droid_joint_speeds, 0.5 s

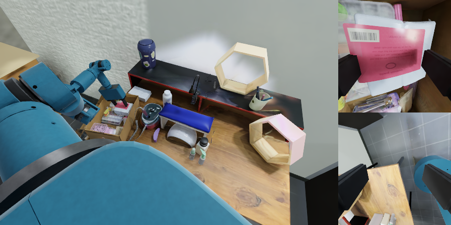R joints 124 -107 91 114 -22 -131 -102, 384 -414 254, 27 1 -96, -96 -3 -27, 72. L joints -99 -51 75 -61 -52 84 1, 374 774 83, 16 -26 -95, 48 -82 31, 71. Torso joints 432. Base. Head 43 50. Camera 48 42 886, 48 43 -77, 68 -73 1

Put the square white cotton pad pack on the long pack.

[0.00, 0.00, 0.00, 0.00, 0.00, 0.00, 0.00, 0.00, -0.03, -0.03, -0.04, 0.05, -0.09, 0.01, 0.06, 0.00, 0.000, 0.000, 0.000, 0.000, 0.00, 0.00]
